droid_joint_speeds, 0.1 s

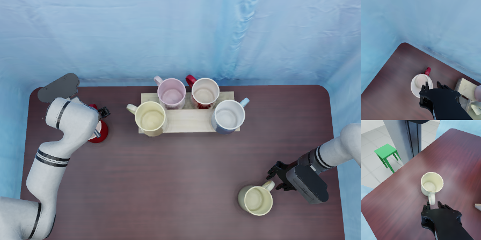R joints 28 83 -107 -62 -101 -93 55, 236 -288 75, -27 33 -91, 77 64 0, 33. L joints -52 -108 90 62 156 93 -232, 442 229 110, 19 10 -98, 47 -88 0, 34. Camera 255 -8 983, 19 -1 -98, -5 -100 0

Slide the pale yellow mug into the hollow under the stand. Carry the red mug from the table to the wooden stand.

[0.00, 0.03, -0.02, 0.02, -0.02, 0.03, -0.01, 0.48, 0.01, -0.01, 0.01, -0.02, 0.00, -0.02, 0.01, 0.49]
